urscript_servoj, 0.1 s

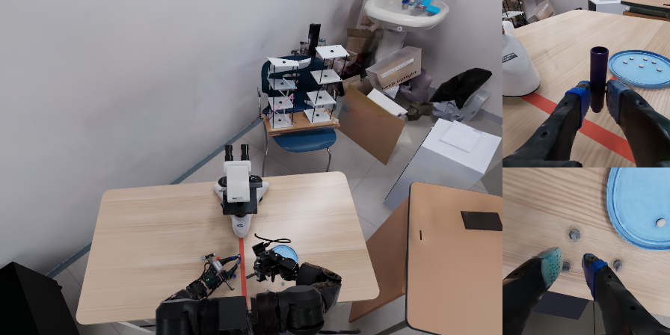R joints 27 34 -67 91 49 -36 -70, 199 -97 58, 0 1 -100, 31 -95 0, 20. L joints -18 -16 67 27 -16 -17 -67, 263 11 79, 54 -84 0, -84 -54 0, 13. Camera -114 -37 1285, 56 -3 -83, -9 -100 -2
servoj([0.4698, 0.5875, -1.1643, 1.5921, 0.8519, -0.6225, -1.2217]) # right
rq_move(200) # right
servoj([-0.3220, -0.2821, 1.1689, 0.4790, -0.2812, -0.2930, -1.1628]) # left
rq_move(220) # left

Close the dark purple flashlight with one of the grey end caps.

servoj([0.4546, 0.5753, -1.1607, 1.5497, 0.8574, -0.6047, -1.1917]) # right
rq_move(197) # right
rq_move(255) # left
